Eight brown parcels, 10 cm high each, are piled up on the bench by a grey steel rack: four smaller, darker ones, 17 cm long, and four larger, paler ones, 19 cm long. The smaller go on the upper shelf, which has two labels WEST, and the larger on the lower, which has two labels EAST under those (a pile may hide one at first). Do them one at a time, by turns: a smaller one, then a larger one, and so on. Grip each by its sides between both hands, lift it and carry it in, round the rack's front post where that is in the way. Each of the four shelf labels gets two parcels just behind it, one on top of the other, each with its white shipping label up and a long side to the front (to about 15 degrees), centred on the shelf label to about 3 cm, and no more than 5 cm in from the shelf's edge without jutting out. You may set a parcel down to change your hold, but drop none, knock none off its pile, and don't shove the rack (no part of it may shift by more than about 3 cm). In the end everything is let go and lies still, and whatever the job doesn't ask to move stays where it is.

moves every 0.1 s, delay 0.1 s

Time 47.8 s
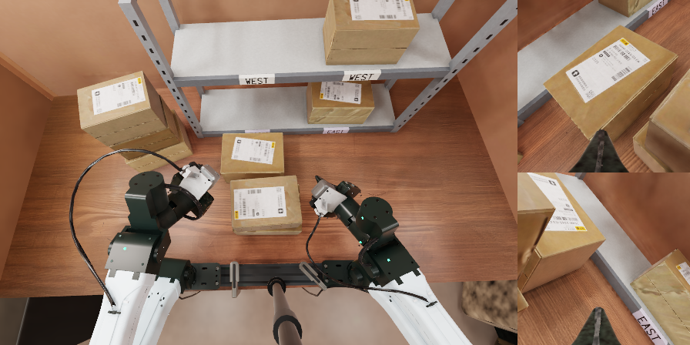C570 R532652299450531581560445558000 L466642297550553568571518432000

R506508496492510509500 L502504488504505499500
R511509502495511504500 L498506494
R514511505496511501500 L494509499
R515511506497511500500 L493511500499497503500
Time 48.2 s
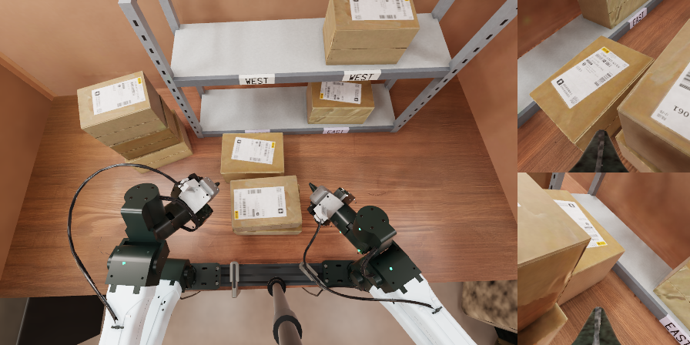C570 R528652295446530578565455562000 L468641293558548566566520428000

R515511506497510499500 L492511500499497503500
R515511506498510498500 L492511501499496503500
R513511505498508498500 L492508501499496503500
R510510504499507498500 L494505501500497502500
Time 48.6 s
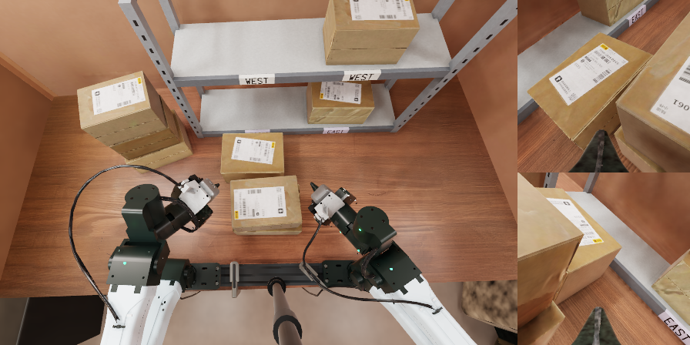C570 R529652295448530580567457560000 L467643292557549566566519428000

R507509502498504498500 L495503502500497502500
R505506502499503499500 L497502502
R502502501 L498501501
hold
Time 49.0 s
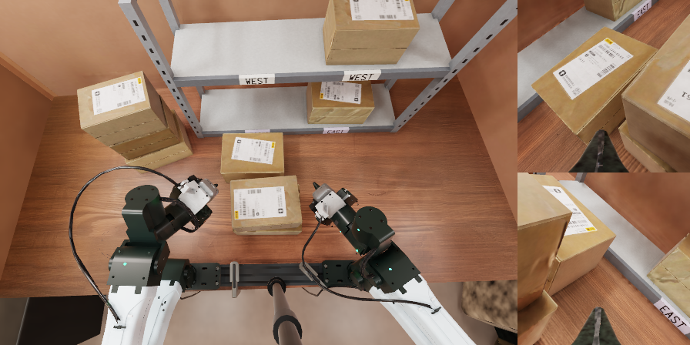C570 R531654296453532582569456557000 L466644293555550567568521429000

hold
hold
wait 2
R494498494499496503500 L503504496500502498500
R489498488497493505500 L505508492500503497500
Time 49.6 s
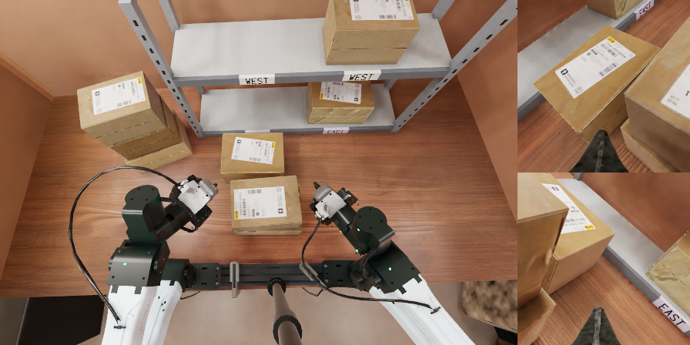C570 R532654296453532582570456557000 L466644293554550568568521430000

R482497479494489508500 L510515484500506496500
R476496473493485511500 L515517479500509494500
R475497473493485512500 L516515478501510493500
R478501475493486511500 L517512478501511493500
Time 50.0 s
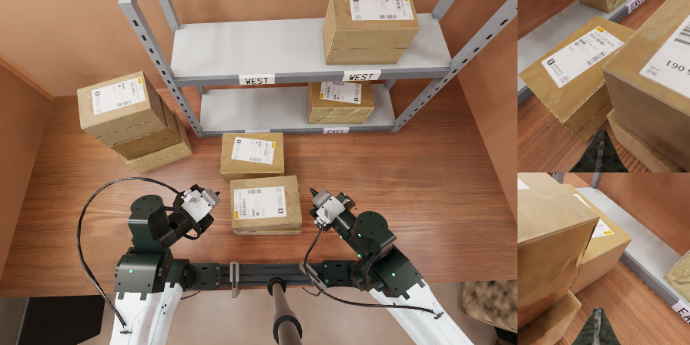C570 R528654291445532577568464564000 L467651288557549566566520428000

R483505480493488509500 L515506482502509494500
R487505484495491507500 L513503484502508495500
R489503488497492505500 L511501487501506495500
R490503490498494504500 L510500489501505496500
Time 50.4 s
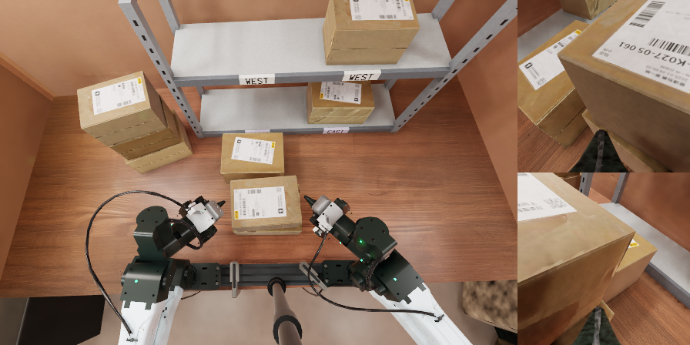C570 R524654287435529571565473571000 L470654284563544564562521424000

R490504492498495503500 L510499492501504497500
R489502494498496502500 L510498495500503497500
R490501496498497501500 L509499499
R491503497 L507499501
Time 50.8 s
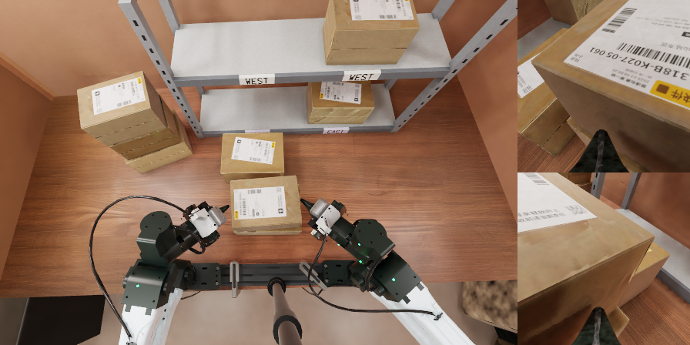C570 R522655285431527567563475574000 L473654281567542561559521422000

R492504498 L507499501
R492504498 L506499502
R483500487498491501500 L514494494499505495500
R474496475498481503500 L522488485500513492500
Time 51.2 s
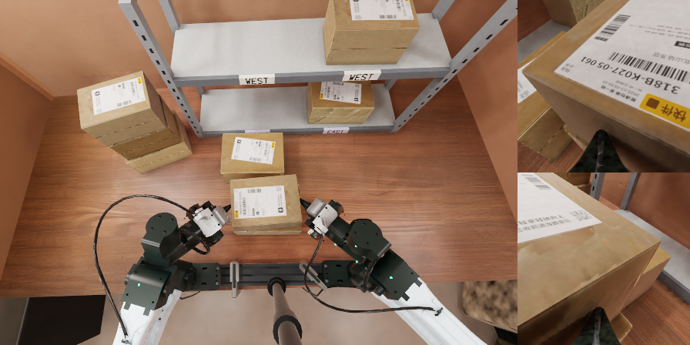C570 R520654285433527569564476573000 L474654282566542562560521423000

R475483476499481505500 L521477485500514492500
R476471476500481506500 L520466485501513492500
R477464477500482506500 L520460486501513491500
R477458478500483506500 L520454487501512491500
